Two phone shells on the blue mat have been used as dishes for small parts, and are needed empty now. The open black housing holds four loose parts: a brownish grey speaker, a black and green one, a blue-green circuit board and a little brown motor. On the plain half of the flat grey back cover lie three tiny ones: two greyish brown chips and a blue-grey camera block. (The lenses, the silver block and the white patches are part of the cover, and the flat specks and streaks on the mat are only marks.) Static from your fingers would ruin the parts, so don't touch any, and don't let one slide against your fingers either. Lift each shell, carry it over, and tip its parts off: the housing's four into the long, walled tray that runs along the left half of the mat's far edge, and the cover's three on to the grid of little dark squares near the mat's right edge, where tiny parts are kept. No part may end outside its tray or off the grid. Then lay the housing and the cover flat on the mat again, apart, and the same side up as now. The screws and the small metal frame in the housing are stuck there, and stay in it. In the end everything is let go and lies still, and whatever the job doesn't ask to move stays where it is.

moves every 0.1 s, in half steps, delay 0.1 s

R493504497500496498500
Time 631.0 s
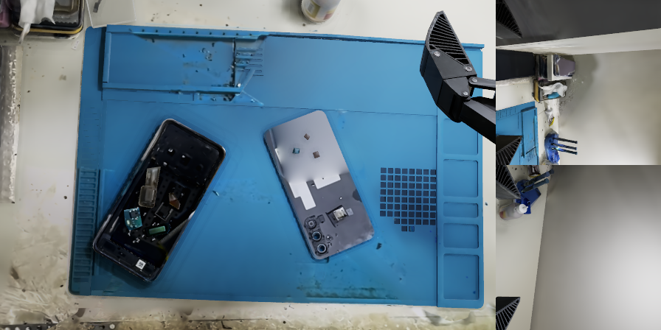C583 R556621296488556582599498516108e583615177 L443624239511527596599497489108e434571100

R487508494500490498500
R473518486497478496500
R465526481495470493500e584460491
R460534478494466489500e592450495
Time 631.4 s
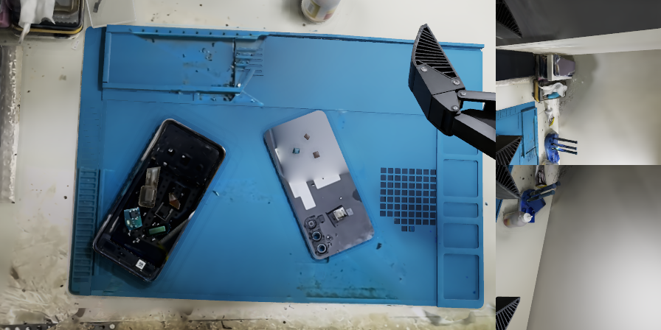C583 R549624294476557579595496532108e593610177 L443624239511527596599497489108e434571100

R462538476496464488500
R455540473494462489500
R455540473494462489500
R456534477496462490500
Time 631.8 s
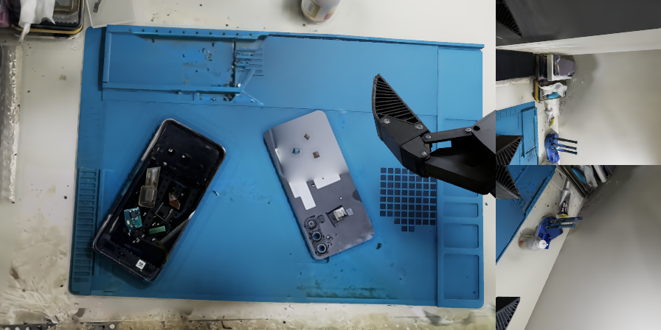C583 R539630289459561568582491557108e607600179 L443624239511527596599497489108e434571100

R456534477494462489500
R456534477494462489500
R456530479496462490500
R456532479496462490500
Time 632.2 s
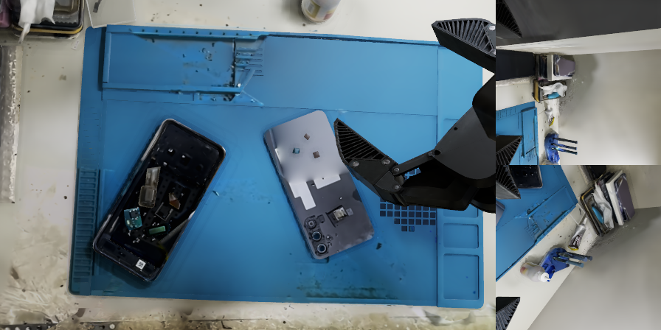C583 R531636284448566554564489576108e613593184 L443624239511527596599497489108e434571100

R456532479496462490500
R456530479496462490500
R456530479496462490500
R454530481496464490500
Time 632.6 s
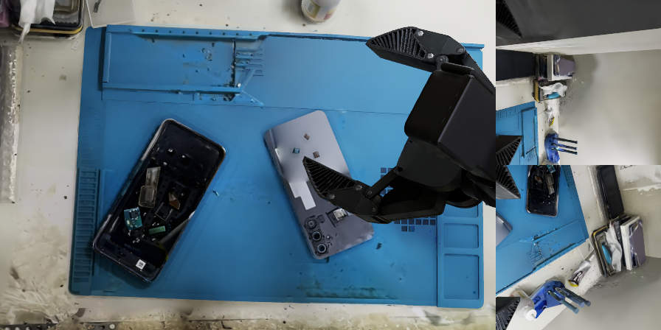C583 R521643279439571536540488591108e614589192 L443624239511527596599497489108e434571100

R454530481496464490500
R450528480497462492500
R452528479497462492500
R452528481496462490500
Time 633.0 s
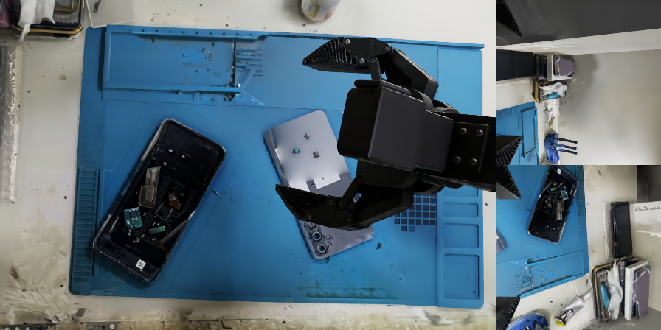C583 R512649274437576517513489599108e610589201 L443624239511527596599497489108e434571100

R452528481496462490500
R452528481497462492500
R452530479497462492500
R452530481496462490500
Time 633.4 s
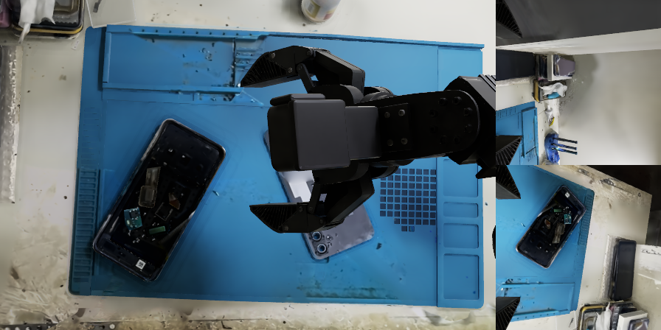C583 R503656269440580497484492598108e602590211 L443624239511527596599497489108e434571100

R452528481496462490500
R455526483499466492500
R461524486499470494500
R472518488497476494500
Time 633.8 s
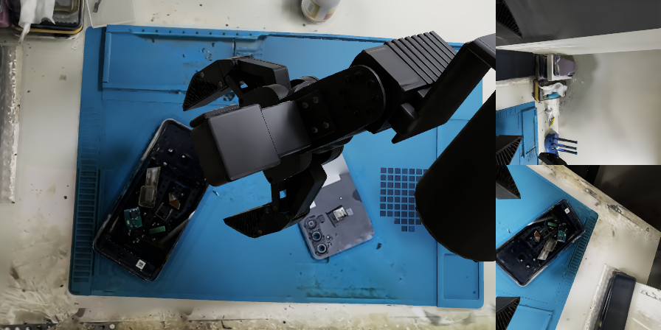C583 R493662264448583479458496590108e592591220 L443624239511527596599497489108e434571100

R478514491499482494500
R481512493499484496500
R483510493497486496500
R487508496499488496500
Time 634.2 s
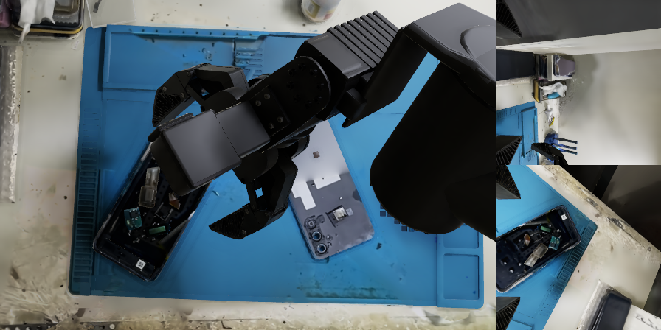C583 R490664262453584473448498585108e586591224 L443624239511527596599497489108e434571100

R487506496500490498500
R491506497500494498500
R491506497500492498500
R489506496500490498500
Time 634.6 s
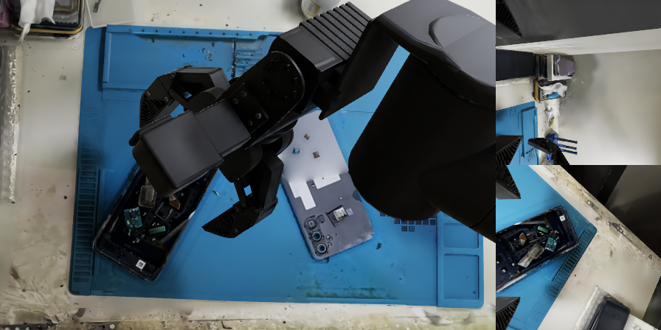C583 R488665262456585470443499582108e583591225 L443624239511527596599497489108e434571100

R489506498500492498500
R496502499
hold
hold
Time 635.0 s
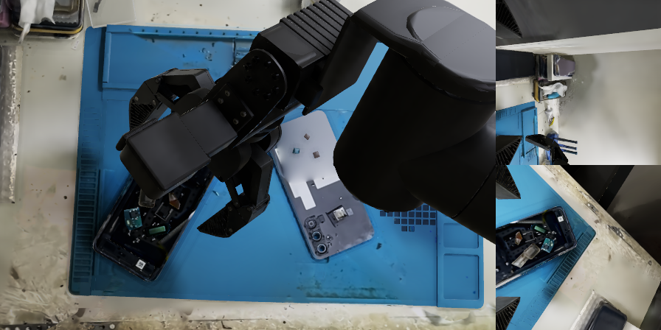C583 R487666261457585469441500581108e580591227 L443624239511527596599497489108e434571100

hold
R500508502
R502518502498496500500
R503536504496494503500
R503548506497492505500
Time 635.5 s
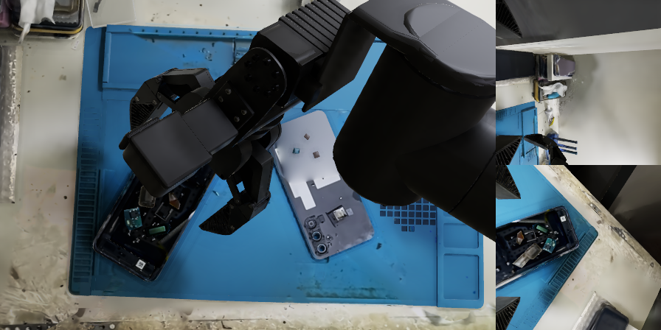C583 R487670262457584466438500578108e577592227 L443624239511527596599497489108e434571100

R503552504497492505500
R502550500495494505500
R506534497493500505500
R511522494493502505500
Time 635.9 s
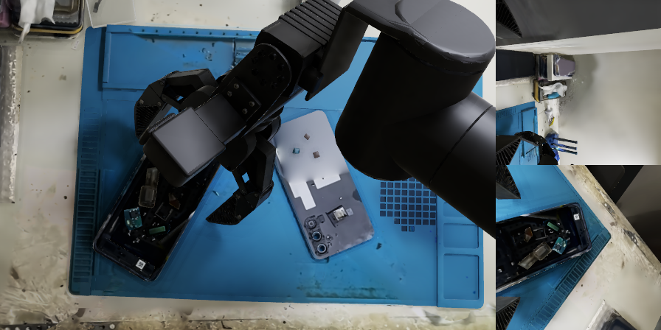C583 R488678262456581462435500576108e573594227 L443624239511527596599497489108e434571100

R517508493493506509494
R519498493492510511494
R529496491490514512491
R529494489488516514493
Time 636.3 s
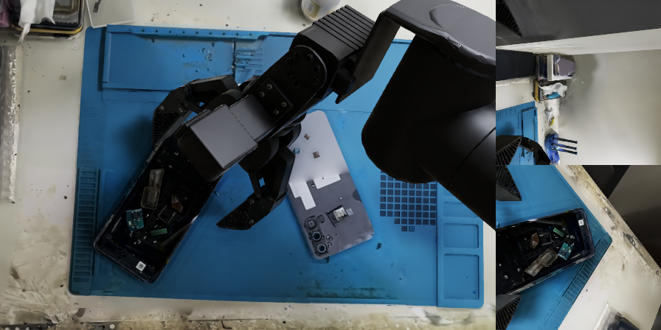C583 R493678261446575460440500580101e577596224 L443624239511527596599497489108e434571100

R528494487488518516493
R528496487490518516495
R526496484492516513493
R522498484492512511495
